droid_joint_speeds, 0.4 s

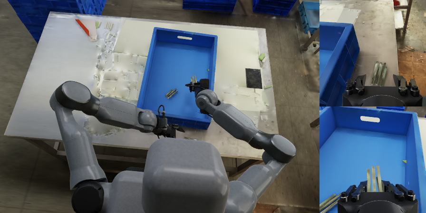R joints 0 46 -46 94 100 -28 47, 669 -139 108, 70 12 -70, 17 -99 0, 32. L joints 142 65 -75 -109 -79 7 2, 353 -98 72, 5 -69 -72, -100 -7 0, 63. Camera -34 6 1282, 42 3 -91, 9 -100 1

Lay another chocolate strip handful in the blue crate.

[0.08, 0.07, -0.15, -0.09, 0.05, 0.11, 0.01, 0.80, 0.06, 0.04, 0.02, 0.08, 0.06, -0.05, 0.03, 0.29]
